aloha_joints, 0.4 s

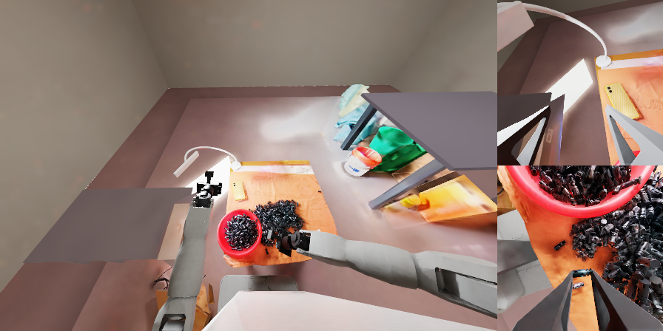R joints -30 -50 88 104 -34 -40 2, 315 -100 69, 12 32 -94, 94 -34 1, 28. L joints -5 8 0 -98 -1 39 -1, 607 289 224, 81 9 -58, 1 -99 -15, 89. Torso joints -345. Base. Camera 160 60 938, 64 1 -77, 0 -100 0
[-0.086, 0.136, 0.006, -1.709, -0.011, 0.685, -0.014, 0.99, -0.518, -0.877, 1.536, 1.811, -0.589, -0.704, 0.032, 0.32, -0.345, 0.000, 0.000, 0.000]

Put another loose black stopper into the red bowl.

[-0.086, 0.136, 0.006, -1.709, -0.011, 0.685, -0.014, 0.99, -0.492, -0.791, 1.472, 1.818, -0.686, -0.754, -0.028, 0.00, -0.345, 0.000, 0.000, 0.000]
